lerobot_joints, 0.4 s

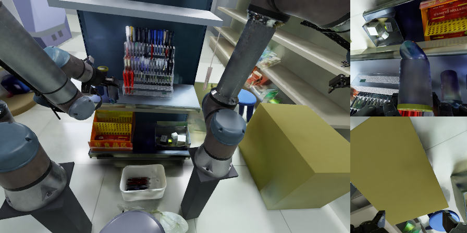R joints -14 -83 102 -122 -65 -63, 97 -925 252, 36 -31 -88, 61 79 -3, 87. L joints 44 -84 153 -207 -87 -21, 422 85 127, 57 -50 -66, 47 85 -25, 53. Camera -339 5 566, 73 -25 -64, -23 -97 12
{"right_j1.pos": -14.0, "right_j2.pos": -83.0, "right_j3.pos": 101.9, "right_j4.pos": -122.3, "right_j5.pos": -65.2, "right_j6.pos": -63.0, "right_grip.pos": 100, "left_j1.pos": 44.4, "left_j2.pos": -84.4, "left_j3.pos": 152.6, "left_j4.pos": -206.6, "left_j5.pos": -86.7, "left_j6.pos": -21.1, "left_grip.pos": 61}

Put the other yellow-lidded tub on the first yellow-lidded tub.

{"right_j1.pos": -14.0, "right_j2.pos": -83.0, "right_j3.pos": 101.9, "right_j4.pos": -122.3, "right_j5.pos": -65.2, "right_j6.pos": -63.0, "right_grip.pos": 100, "left_j1.pos": 73.1, "left_j2.pos": -86.5, "left_j3.pos": 129.8, "left_j4.pos": -182.4, "left_j5.pos": -122.8, "left_j6.pos": 14.8, "left_grip.pos": 16}
